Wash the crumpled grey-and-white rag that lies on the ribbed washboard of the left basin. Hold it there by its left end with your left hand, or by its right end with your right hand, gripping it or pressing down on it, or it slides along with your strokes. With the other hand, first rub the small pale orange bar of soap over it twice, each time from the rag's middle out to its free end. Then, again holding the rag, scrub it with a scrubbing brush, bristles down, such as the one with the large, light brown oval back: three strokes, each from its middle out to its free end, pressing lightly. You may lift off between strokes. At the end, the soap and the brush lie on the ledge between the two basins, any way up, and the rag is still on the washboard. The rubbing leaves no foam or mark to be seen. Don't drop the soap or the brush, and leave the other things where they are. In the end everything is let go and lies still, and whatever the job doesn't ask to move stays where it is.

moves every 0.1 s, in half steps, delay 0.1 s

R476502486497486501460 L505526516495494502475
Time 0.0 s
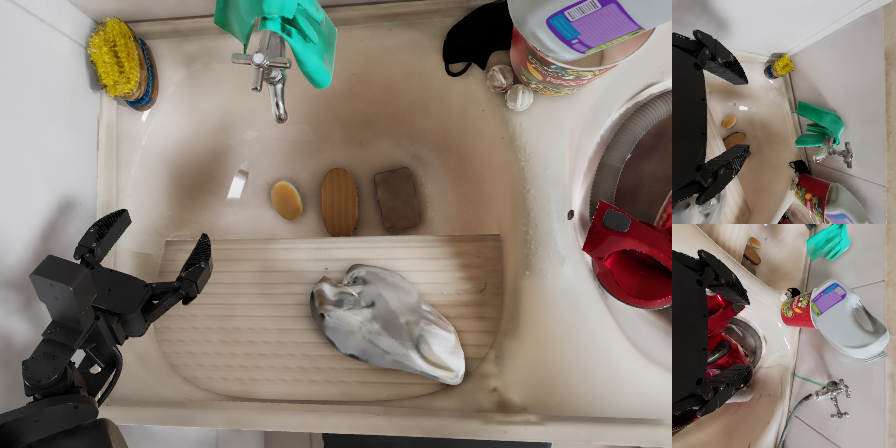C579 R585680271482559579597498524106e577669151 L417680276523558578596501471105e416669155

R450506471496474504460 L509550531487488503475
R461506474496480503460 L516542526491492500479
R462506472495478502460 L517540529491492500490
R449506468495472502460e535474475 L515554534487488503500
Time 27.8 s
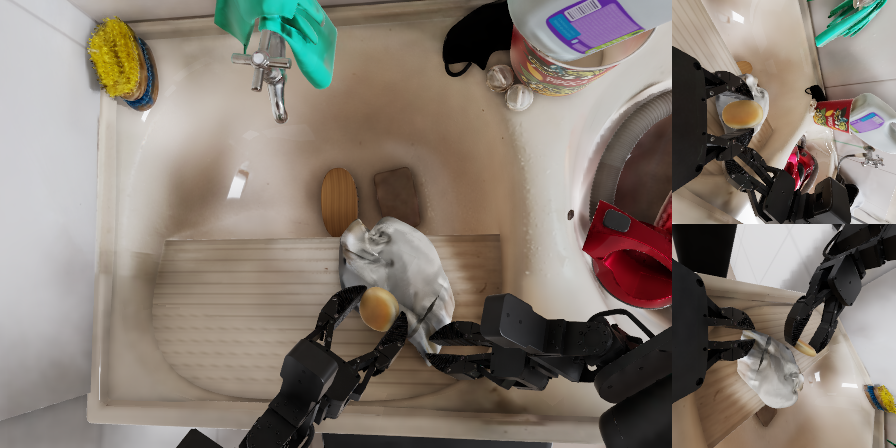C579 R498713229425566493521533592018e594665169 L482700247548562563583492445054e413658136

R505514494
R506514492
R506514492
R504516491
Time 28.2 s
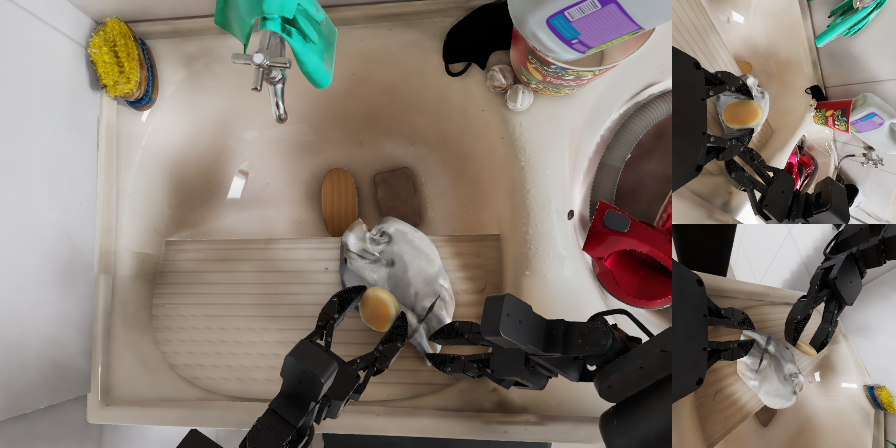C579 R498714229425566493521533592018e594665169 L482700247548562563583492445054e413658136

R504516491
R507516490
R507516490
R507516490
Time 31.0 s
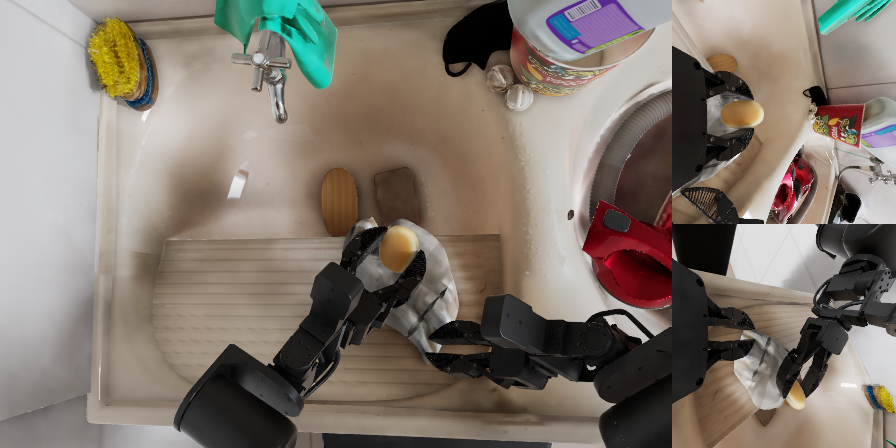C579 R498714230425566494521532592018e594665168 L489712268549560564583491445054e417670156

R505516489 L491518496
R505516489 L491516496
R505516489 L493516496
R505516489 L494516495
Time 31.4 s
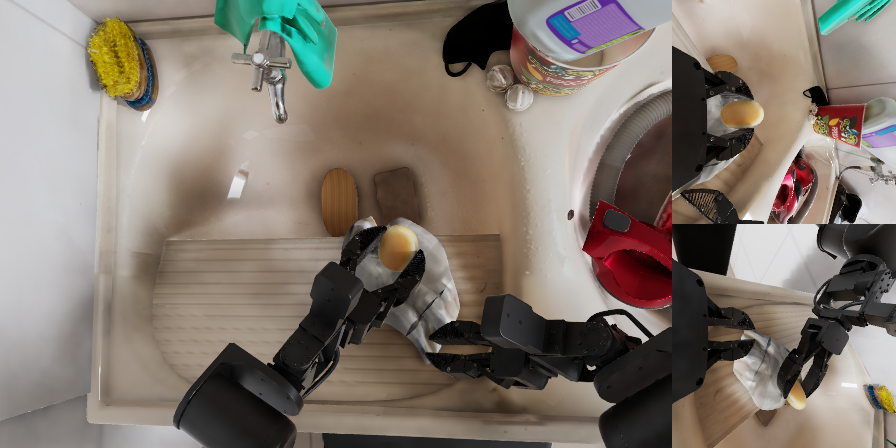C579 R498714230425566494521532592018e594665168 L488712268549560564583492445054e417670156

R505514489 L494516495
R505514489 L494516495
R505514489 L494516495
R511494492497514496540 L494516495
R518476495499526497540 L494516495
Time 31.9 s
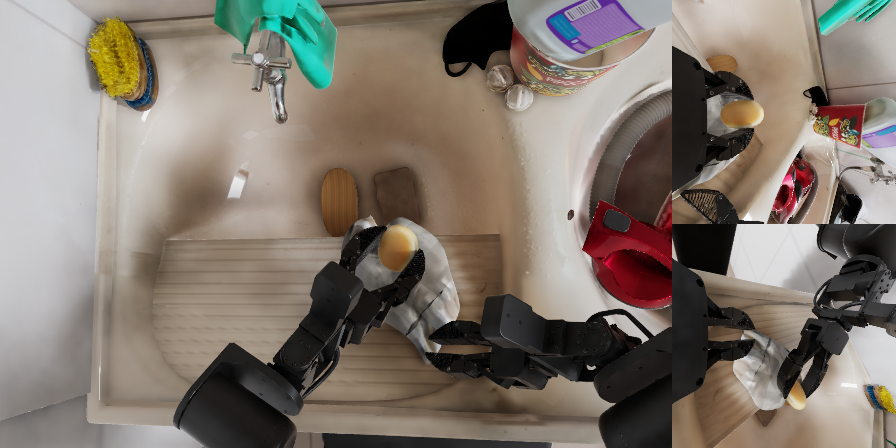C579 R499714229425566495522532592022e593665167 L488712268549560564583492445054e417670157

R512480508502532496540 L494516495
R503492521502532496540 L494516495
R495500524504530497540 L495514493
R495506529504532496536 L495514493
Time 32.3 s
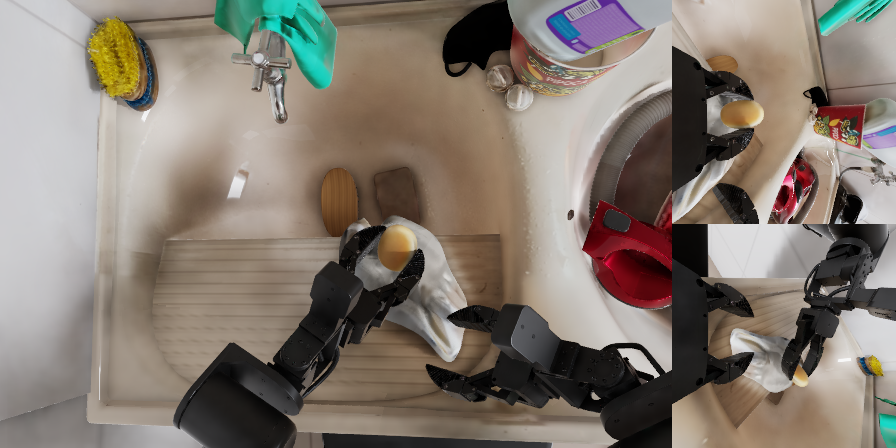C579 R500711233428568512543530585075e588666158 L488712268548560564583492445054e417670157

R489508522501530498523 L495514493
R488506516501524498511 L496514496
R490506511499518497500 L496514496
R489504508498514499500 L496512494
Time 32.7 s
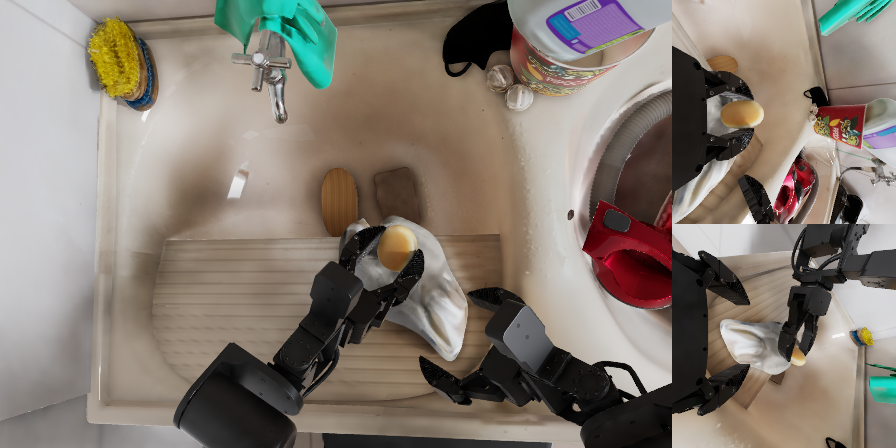C579 R500713238434570528561526575105e578669152 L488712268548560564583492445054e417670157

R491506509500512500500 L496512494
R493506505500510500500 L496512494
R494508504501510498500 L496512494
R493508505501510498500 L496512494
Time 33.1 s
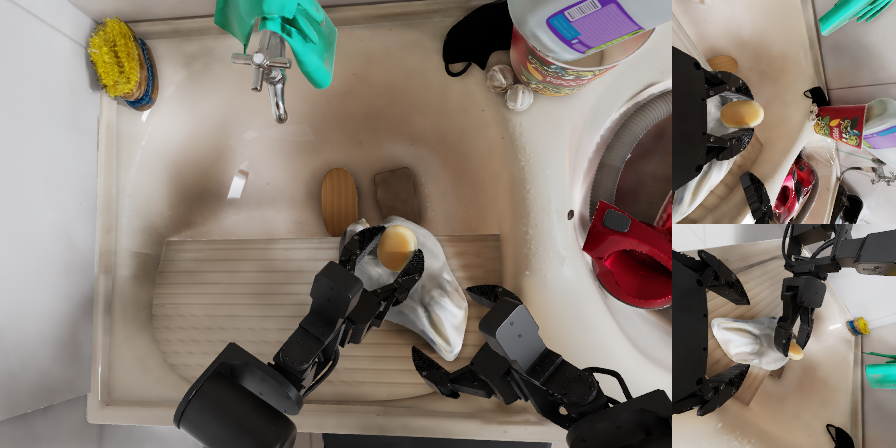C579 R498713241438570535567525570105e572670149 L488712268548560564583492445054e417670157

R490508502498508499500 L496512494
R494506499e497502501 L496512494
R497504496 L496512494
R503504499 L496512494
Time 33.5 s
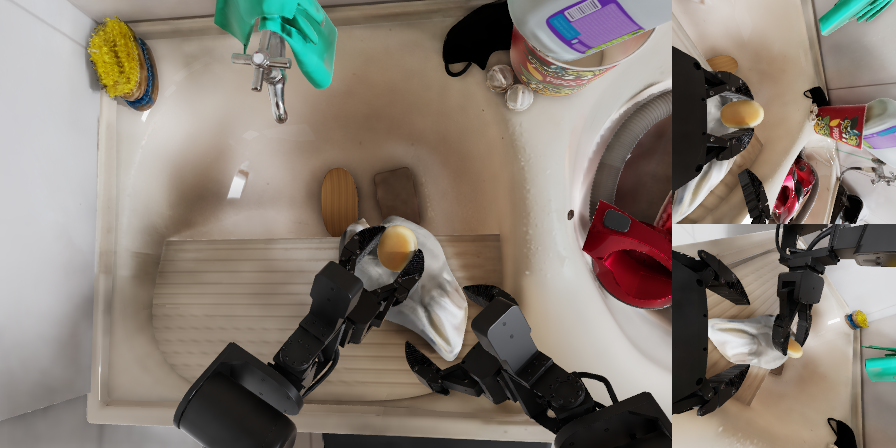C579 R497714242440570538571525566105e569670148 L488712268548560564583492445054e417670157

R503504499 L496512494
R501504498 L496512494
R501504498 L496512494
L496512494
L496512494
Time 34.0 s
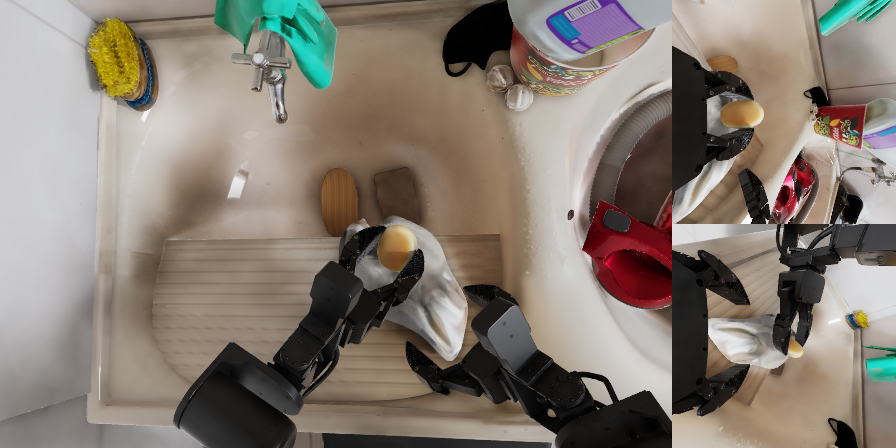C579 R497714242440571538571525566105e570670149 L488712268548560564583492445054e417670157

L496512494
R500504504 L496512494
R500506509 L496512494
R499504511 L496512494
R499504511502500501500 L496512494
R496504512 L496512494
